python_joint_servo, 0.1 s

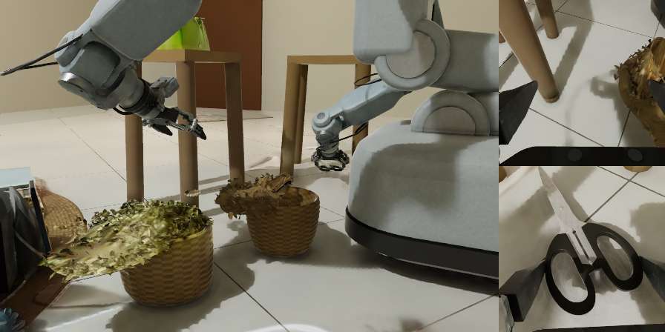R joints -78 72 13 80 61 26 72, 243 -455 34, 12 -74 -67, -99 -16 0, 91. L joints 20 -28 42 -60 -43 -32 79, 379 292 251, -11 -83 -55, -99 13 0, 101. Camera -152 1068 401, 43 -88 -23, -90 -44 0
right.servo_j([-1.357, 1.264, 0.225, 1.388, 1.061, 0.454, 1.251])
right.gripper.move(0.091)
left.servo_j([0.343, -0.481, 0.734, -1.054, -0.748, -0.562, 1.376])
left.gripper.move(0.101)

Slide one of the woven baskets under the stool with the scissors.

right.servo_j([-1.356, 1.261, 0.226, 1.388, 1.055, 0.457, 1.251])
right.gripper.move(0.050)
left.servo_j([0.441, -0.440, 0.770, -1.062, -0.706, -0.644, 1.296])
